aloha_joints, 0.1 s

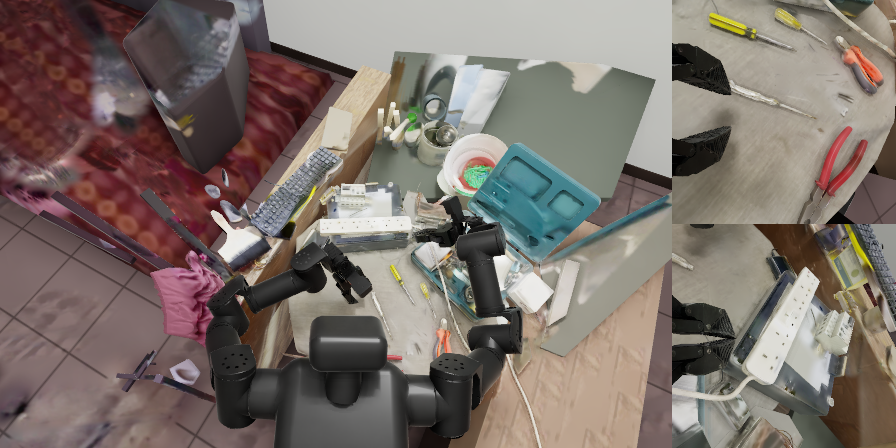R joints -40 -37 15 -89 -9 69 66, 566 -248 155, 33 63 -71, 66 -69 -30, 0. L joints -50 26 -66 -104 -19 16 -83, 363 -61 81, -16 -36 -92, -65 74 -18, 41. Camera -94 6 1384, 49 2 -87, 3 -100 0
[-0.881, 0.447, -1.153, -1.808, -0.339, 0.288, -1.452, 0.43, -0.695, -0.640, 0.268, -1.549, -0.158, 1.203, 1.157, 0.00]

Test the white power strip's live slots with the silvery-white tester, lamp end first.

[-1.020, 0.234, -1.261, -1.520, -0.334, 0.101, -1.555, 0.43, -0.890, -0.554, 0.408, -1.266, -0.121, 1.095, 1.222, 0.00]
